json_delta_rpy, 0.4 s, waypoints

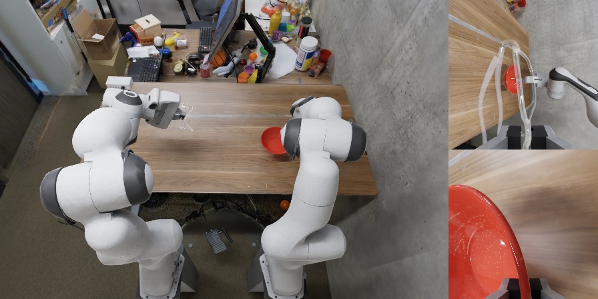R 532 -339 85, 4 50 -86, -1 -86 -50, 4. L 478 160 362, 7 -90 -43, -4 -43 90, 8. Camera -185 -1 1176, 53 -1 -85, 0 -100 1

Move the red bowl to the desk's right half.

{"right": {"position": {"x": 0.4, "y": -17.8, "z": -14.6}, "rotation": {"roll": 0.0, "pitch": 1.7, "yaw": 1.7}, "grip": 0.00}, "left": {"grip": 0.00}}
